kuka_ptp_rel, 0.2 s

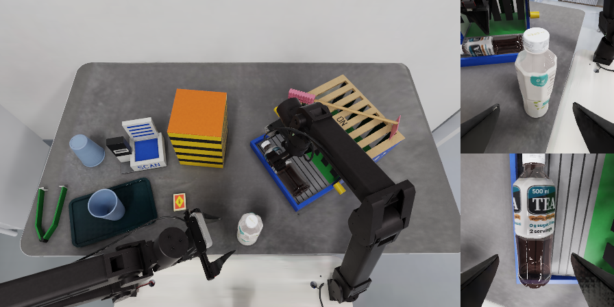R joints 23 109 97 -74 1 -10, 349 -167 126, 1 1 -100, 54 -84 0, 82. L joints -69 47 28 -12 -3 0, 116 27 162, 33 -77 -55, -92 -40 1, 85. Camera 2 8 893, 43 1 -90, 2 -100 0

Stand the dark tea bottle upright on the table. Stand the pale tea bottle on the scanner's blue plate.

R: PTP_REL {A1 0.01, A2 2.92, A3 1.13, A4 -0.91, A5 0.42, A6 0.48}
R: GRIP(82.4)
L: PTP_REL {A1 0.16, A2 4.17, A3 -1.65, A4 7.49, A5 0.20, A6 0.16}
L: GRIP(86.0)
